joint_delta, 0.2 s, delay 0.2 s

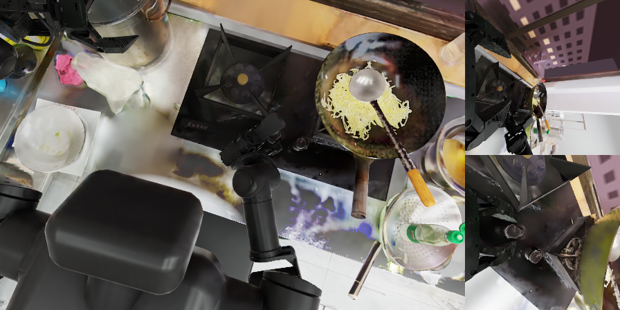R joints 2 -7 26 -108 -57 26 -80, 411 -166 127, 49 -36 -80, -59 -81 0, 47. L joints -5 62 9 -117 49 27 -48, 488 211 488, 47 -83 -29, -88 -46 -12, 94. Camera 140 -111 1114, 17 5 -98, 31 -95 0

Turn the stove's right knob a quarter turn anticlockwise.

R498496494468480520472501 L500500500500500500500501
